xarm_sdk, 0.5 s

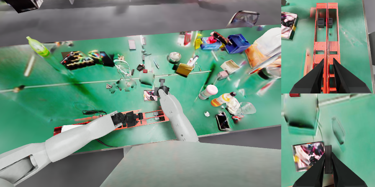R 500 -160 74, 41 -11 -91, -26 -97 0, 18. L 294 55 65, 1 -57 -82, -100 -2 0, 25. Base. Head -8 66. Camera 168 50 848, 40 -6 -91, -14 -99 0
right.set_servo_cartesian([500.3, -160.5, 73.9, -179.9, -25.0, -15.1])
right.set_gripper_position(169)
left.set_servo_cartesian([294.3, 54.6, 65.2, 179.8, -34.5, -88.6])
left.set_gripper_position(238)
base.move(0.0, 0.0, 0.0)
head.move(-7.8, 65.9)

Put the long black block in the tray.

right.set_servo_cartesian([499.0, -121.4, 65.6, -179.4, -24.9, -5.6])
right.set_gripper_position(35)
left.set_servo_cartesian([294.2, 54.7, 65.0, 179.7, -34.4, -88.6])
left.set_gripper_position(250)
base.move(-0.1, 0.0, 0.0)
